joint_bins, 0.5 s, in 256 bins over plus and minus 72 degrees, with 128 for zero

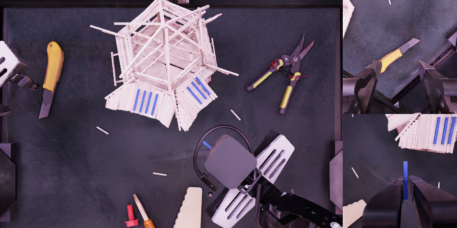R joints -1 -10 22 -28 51 50, 93 -73 220, 37 45 -81, 78 -63 0, 2. L joints 46 -16 25 0 81 -85, 188 273 196, -1 -2 -100, -64 77 -1, 56. Camera 146 -8 698, 2 1 -100, -1 -100 -1

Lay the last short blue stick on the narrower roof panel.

112 143 128 117 109 137 5 128 128 128 128 128 128 254
